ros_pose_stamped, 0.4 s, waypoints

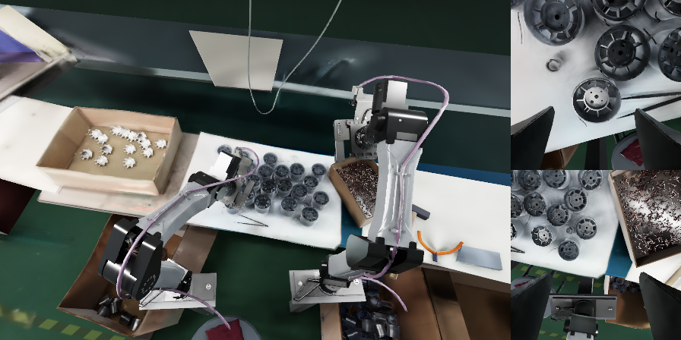R 273 -270 313, 49 0 -87, 2 -100 1, 87. L 268 69 87, 43 -26 -86, -52 -85 0, 80. Camera -132 18 927, 51 -3 -86, -4 -100 2
right_pose: {position: {x: 0.2735, y: -0.2698, z: 0.3129}, orientation: {x: 0.968, y: 0.012, z: 0.252, w: 0.001}}
right_gripper: {position: 0.0870}
left_pose: {position: {x: 0.2682, y: 0.0687, z: 0.0873}, orientation: {x: 0.929, y: -0.263, z: 0.252, w: 0.071}}
left_gripper: {position: 0.0805}

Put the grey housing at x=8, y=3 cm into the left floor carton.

right_pose: {position: {x: 0.2736, y: -0.2697, z: 0.3132}, orientation: {x: 0.967, y: 0.012, z: 0.253, w: 0.001}}
left_pose: {position: {x: 0.2682, y: 0.0661, z: 0.0877}, orientation: {x: 0.928, y: -0.263, z: 0.255, w: 0.071}}
left_gripper: {position: 0.0809}
